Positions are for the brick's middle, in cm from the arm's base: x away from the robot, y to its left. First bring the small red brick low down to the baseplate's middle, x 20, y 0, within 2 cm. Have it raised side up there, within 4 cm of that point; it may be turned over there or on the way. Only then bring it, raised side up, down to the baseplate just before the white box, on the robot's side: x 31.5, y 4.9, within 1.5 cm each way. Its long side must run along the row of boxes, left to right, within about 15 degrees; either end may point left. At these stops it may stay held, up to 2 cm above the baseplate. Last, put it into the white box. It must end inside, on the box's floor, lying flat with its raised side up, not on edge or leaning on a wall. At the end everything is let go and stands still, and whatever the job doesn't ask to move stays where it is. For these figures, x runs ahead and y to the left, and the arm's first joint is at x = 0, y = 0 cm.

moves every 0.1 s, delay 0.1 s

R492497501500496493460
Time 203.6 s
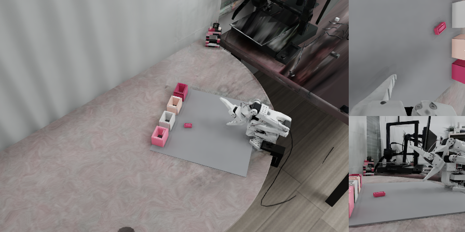C550 R548747458445580523568559457114

R485494505500493488460
R478497505499491483460
R473498505498490484463
R469501504499489484475
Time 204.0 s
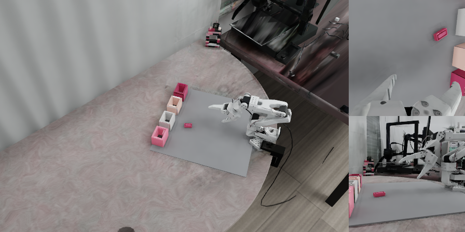C550 R541745459458589517581546464066

R467502504499489485488
R466504503499489486500
R468506502499489487500
R481506501499493491500
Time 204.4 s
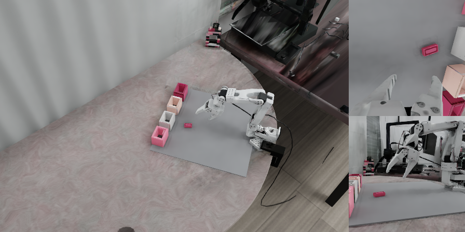C550 R527746460474596510594528479048

R484506501499495493500
R482506501499494492500
R483507501499494493500
R489505501500496495500
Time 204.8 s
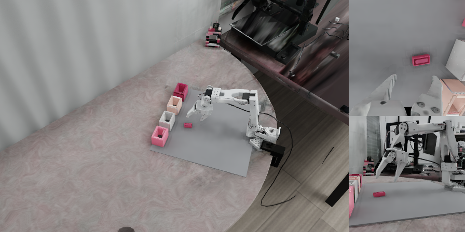C550 R520749460485599507598515488048

R492505501500497496500
R493506501500496496500
R494506501500497496500
R495504502500498497500
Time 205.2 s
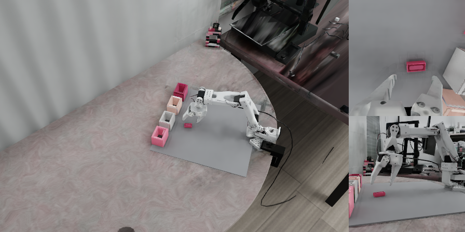C550 R516751460492600505599508493048

R495504502500498497500
R495504502500498497500
R495505501500497497500
R497503501
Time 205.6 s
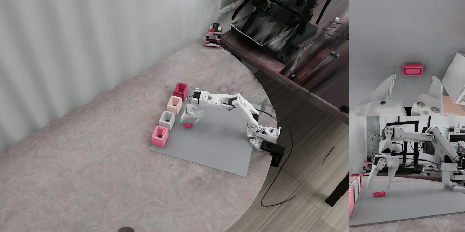C550 R514753460497600504600503497048

R499501502
R500498503
R499498502
R499498502
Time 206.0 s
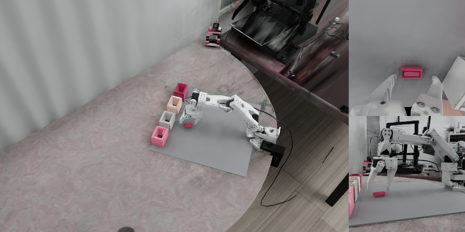C550 R514754459499600503600501499048

R500498503
R501499502
R499498502
hold
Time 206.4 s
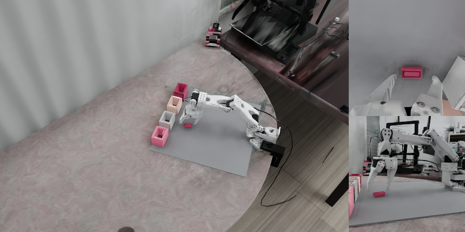C550 R514754459499600503600501499048

hold
hold
hold
R501505501
R501510502500501499500
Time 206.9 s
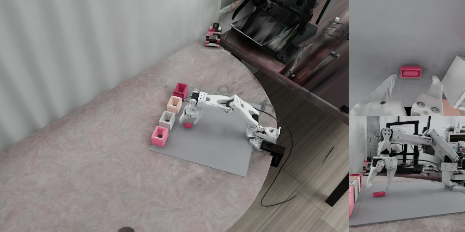C550 R514754459498600504600502499048

R501511502
R500509501
R501507500500500498472
R501504499500500498472
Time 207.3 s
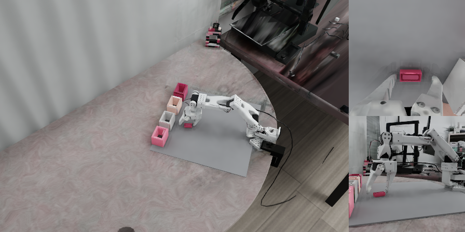C550 R513757460498600504600502499043

R500502500500500500482
R500501500500500500491
R500500500500501500491
R501501500500500500491
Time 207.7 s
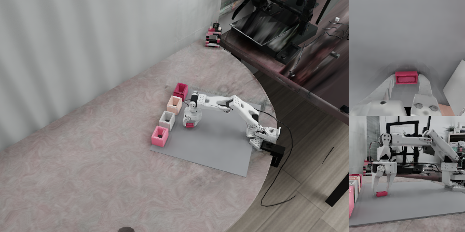C550 R514758460499600503600501499030

R502498501501494505490
R503496501503489510490
R505494501504487512490
R506493501505487512490
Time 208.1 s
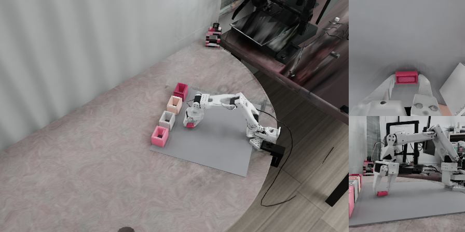C550 R514757459489599506599510512030

R506494503506488511490
R506493503507488512490
R507493503508488512490
R507494503508489512490
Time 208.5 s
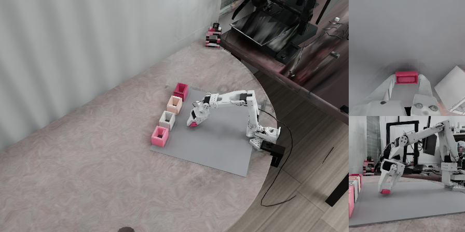C550 R517756460472595510592524533030

R507495503509489512490
R509496503510489511490
R509496503510490511490
R508496502511490511490
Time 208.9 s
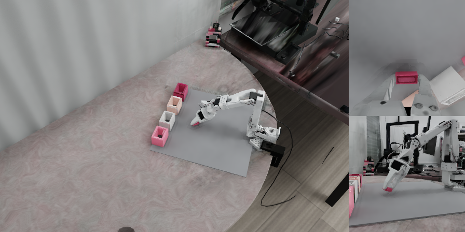C550 R519755461454588515579532552030

R509497502512490511490
R509498503512491510490
R509499503513492509490
R508499502513492509490
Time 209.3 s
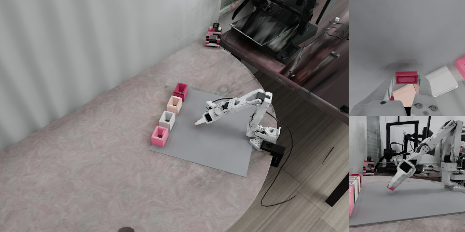C550 R523754461439576521564532569030

R508500502514492509490
R508500502514493509490
R508502501514493508490
R507503501515493507490
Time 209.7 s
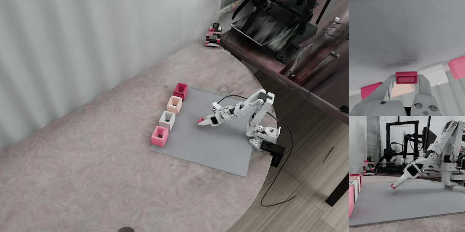C550 R525753462425560528550524583030

R508506501515494505490
R508508500514495504490
R508509500514495504490
R508510500515496503490
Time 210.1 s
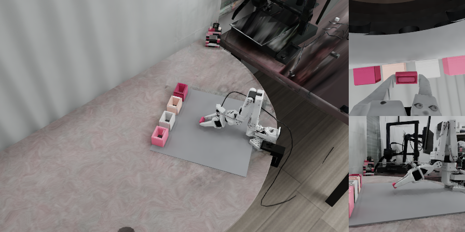C550 R526753462415542532539509592030

R507509502508499500515
R506507504500502497515
R501500504500502500512
R499498502
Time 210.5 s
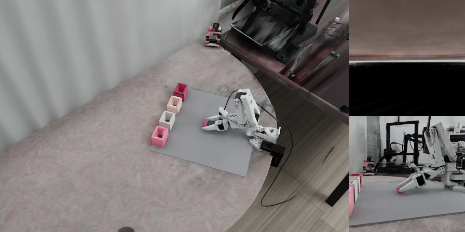C550 R529756463414539535538500593042

hold
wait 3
R500499501497501494500
R500499501494501487500
R498493501495500487500
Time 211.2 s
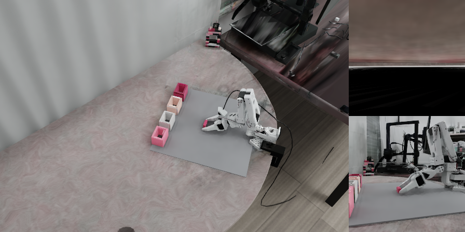C550 R529757463419547534538500592044

R499493500495500487500
R498492500495500488500
R497493501495500488500
R497495501495500487500
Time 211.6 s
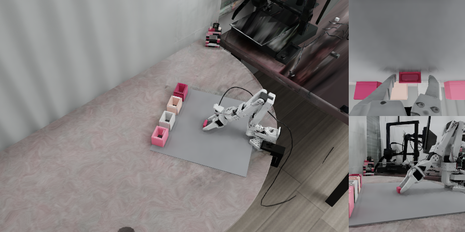C550 R530757463434569528539500592044

R498497500494500486500
R498498499494500485500
R499500499494500484500
R500501499494500484500
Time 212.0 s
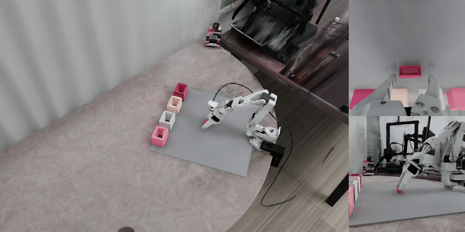C550 R529755463450584522539499592044

R501502498493500484500
R500502498493500483500
R500503498493499483500
R501504499493499483500
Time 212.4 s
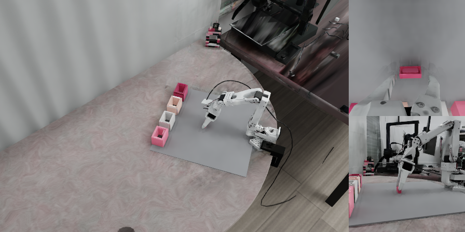C550 R530756463472595514539499592044

R501504499493500483500
R501504498493500483500
R501504498493500483500
R501503498496500490476
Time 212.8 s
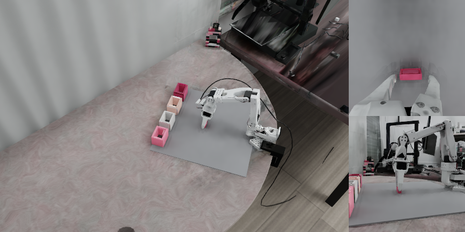C550 R530756463496600504539498592044

R500503499499499497476
R500502499500500499484
R501501499499500499491
R501501499499500499492
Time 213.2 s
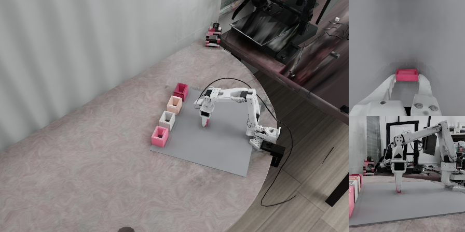C550 R530757463501600502539497592029

R501501499500500499492
R501499498502499506490
R501497498505499513490
R502496498506500515490
R503496498506500515490
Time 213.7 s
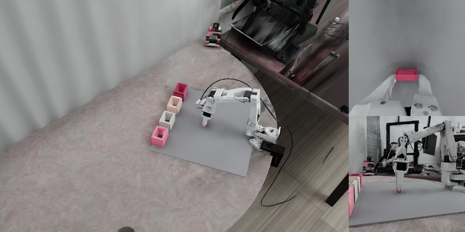C550 R530756463490599506539498592029

R503496498506500516490
R502496498506500517490
R502497498506499517490
R503498498506499517490
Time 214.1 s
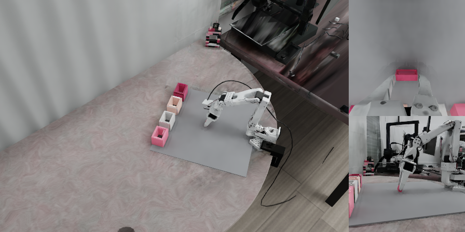C550 R531756463468594515539498592029

R502499498506499517490
R502500497506499517490
R502501497506499516490
R502502497506499516490
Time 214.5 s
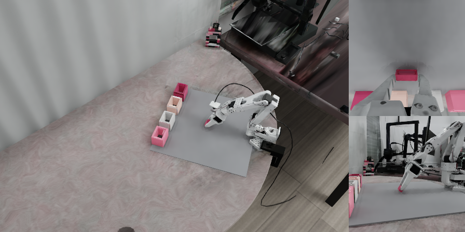C550 R532756462446581523538499592029

R502503498506500516490
R503504498505500515490
R503504498502500507514
R505505498499500499511
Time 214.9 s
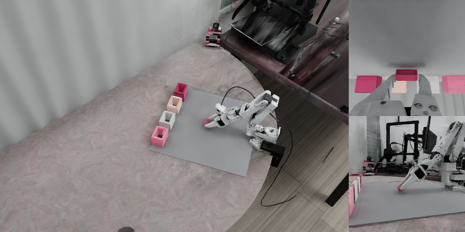C550 R531755462428563530538499593030

R502502499500500500507
R502501500
hold
R502501499
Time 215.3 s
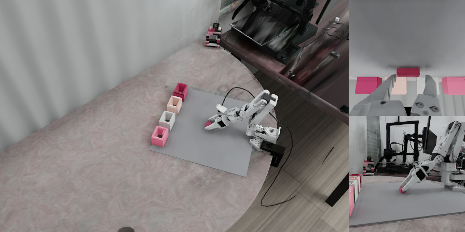C550 R532756462428563530538499593039

hold
hold
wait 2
R495500503500501500500
R490500507
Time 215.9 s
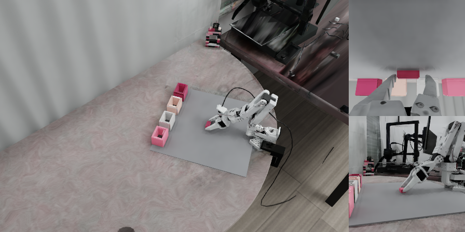C550 R532757462429564529538499593039

R493500506500501500481
R497500502500501500481
R498499501500500500488
R498499501500500501491
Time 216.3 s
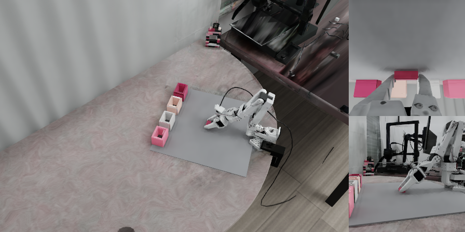C550 R531757462430565529538499593030

R498499501500500501491
R499499500500500500491
R492495500500499501490
R485491501500498501490
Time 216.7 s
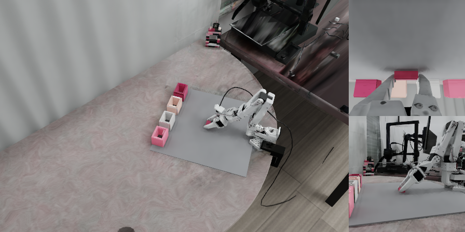C550 R530757463430565529538499593030

R474491499500495500490
R467493497500493500490
R476498496500495500490
R477501494499495499490
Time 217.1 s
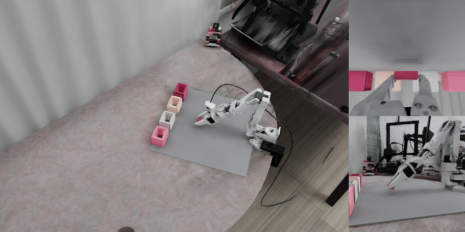C550 R520753463427563526533499594030

R473502493499494499490
R474503493500495499490
R482504494499496499490
R486504495499497499490
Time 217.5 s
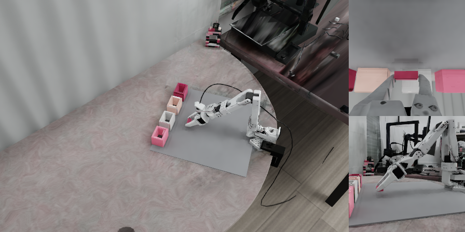C550 R510753462426564522527499596030

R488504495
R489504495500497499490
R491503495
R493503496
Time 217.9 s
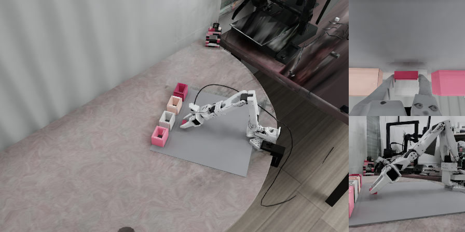C550 R505755460426564519524499597030

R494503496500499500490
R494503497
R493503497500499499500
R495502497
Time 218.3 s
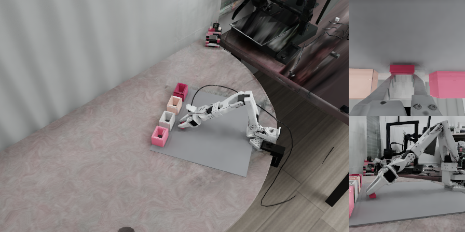C550 R502755460425564518522499597020

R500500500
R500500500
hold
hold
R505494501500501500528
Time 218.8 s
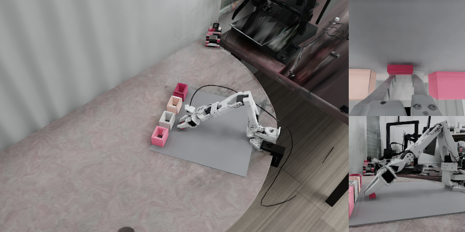C550 R501756459425564517522499598019

R510488503500502500528
R513490504500503500518
R512495504500503501500
R510498504499503500500
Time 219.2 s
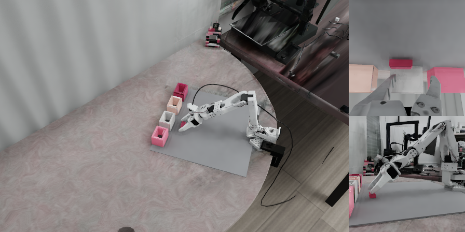C550 R504753459426565517522499598046

R509498504
R508498504500502500500
R508499504500503500500
R508498504
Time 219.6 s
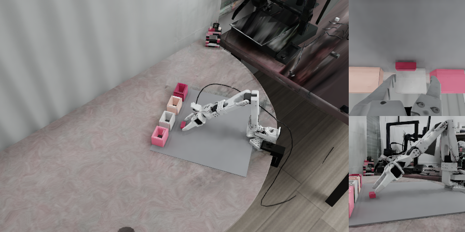C550 R508753460427566519524499597046

R507498503
R504498502
R502499502
R501500502
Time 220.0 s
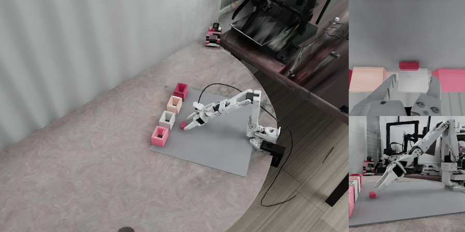C550 R509753461427566520526499597046

hold
hold
hold
hold
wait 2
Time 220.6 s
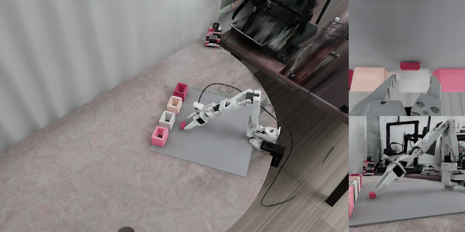C550 R510753461427566520526499596046

hold
R495503500
R491506499
R490507499500499500500
R491506499
R493505499
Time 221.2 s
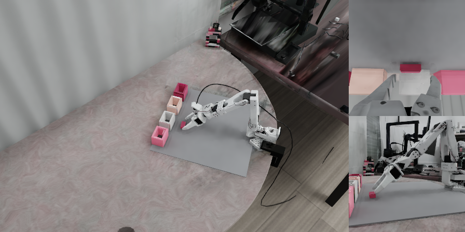C550 R507754462427565521526499596046

R494505499
R494506499
R494506499
R494506499499499500500
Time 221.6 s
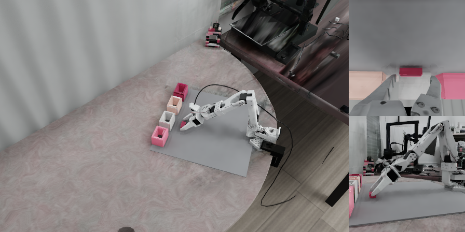C550 R505756462427565521526499596046

R496504499500499500474
R498502498500499500474
R498500498499500500483
R499501499499500500491
